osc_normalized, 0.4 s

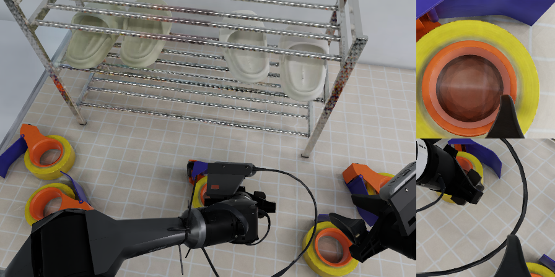R 254 -199 233, 51 55 -66, 73 -68 0, 51. L 305 -16 77, 51 0 -86, 9 -99 5, 56. Camera 13 2 768, 54 10 -84, 18 -98 0

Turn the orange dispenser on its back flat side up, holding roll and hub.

[0.000, 0.000, 0.000, 0.000, 0.000, 0.000, 0.00, 0.038, 0.025, 0.008, 0.054, -0.041, 0.011, -0.10]
